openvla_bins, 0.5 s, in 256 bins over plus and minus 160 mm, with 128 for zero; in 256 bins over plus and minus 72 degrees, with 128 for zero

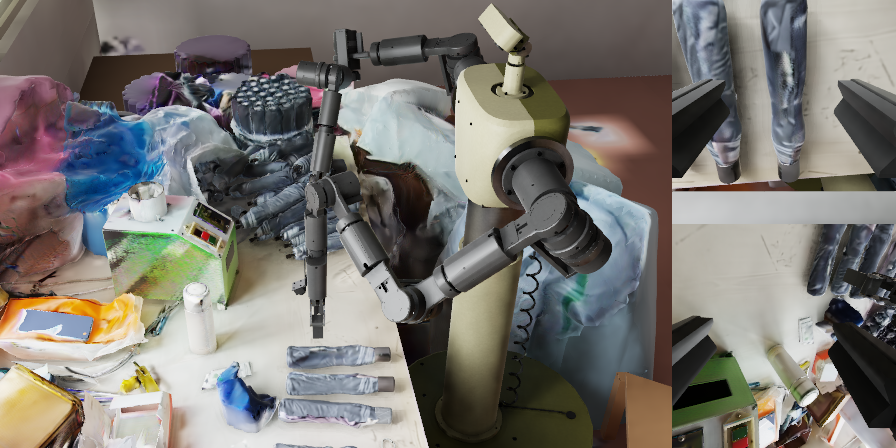R -58 -22 1908, -17 99 4, 15 7 -99, 72. L -40 225 1767, 0 83 56, 0 -56 83, 67. Camera 1315, 0 -83 -56

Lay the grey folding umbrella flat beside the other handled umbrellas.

done
